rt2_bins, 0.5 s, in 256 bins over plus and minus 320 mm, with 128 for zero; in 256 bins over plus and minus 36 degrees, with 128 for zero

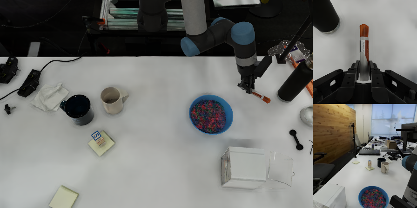R 388 408 74, 26 33 -91, 79 -62 0, 18. Camera 964 19 1060, -45 0 -89, 0 100 0

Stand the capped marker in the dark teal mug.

0 129 127 140 128 128 128 254
